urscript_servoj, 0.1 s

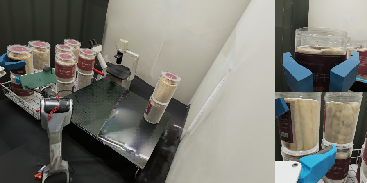R joints 50 101 -55 -32 -50 162, 278 222 244, 25 97 -1, 97 -25 -1, 120. L joints -13 9 -7 -37 -25 177, 256 295 324, 93 2 38, 0 -100 6, 119. Camera -252 -529 800, 84 21 -51, 39 -87 29
servoj([0.8813, 1.7572, -0.9667, -0.5541, -0.8679, 2.8214]) # right
rq_move(1) # right
servoj([-0.2229, 0.1636, -0.1234, -0.6479, -0.4436, 3.0813]) # left
rq_move(2) # left

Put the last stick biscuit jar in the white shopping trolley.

servoj([0.8379, 1.6786, -0.8622, -0.5371, -0.8824, 2.8060]) # right
servoj([-0.1750, 0.1497, -0.1465, -0.5573, -0.4007, 3.0149]) # left
rq_move(0) # left
